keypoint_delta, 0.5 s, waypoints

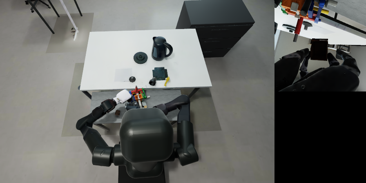R -71 960 318, -23 42 88, -90 24 -35, 55, tips -1 92 169, -4 166 182, -10 98 117, -31 99 119, -48 100 120. L -85 950 348, 6 97 24, 85 -18 50, 38, tips -7 107 159, -6 170 168, 8 110 110, 33 113 109, 41 114 111. Camera 1092, -1 92 40, 100 2 0

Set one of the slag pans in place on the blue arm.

R503493488507499503495503499t500501500i500500500 L501501499465506482530492521t500500500
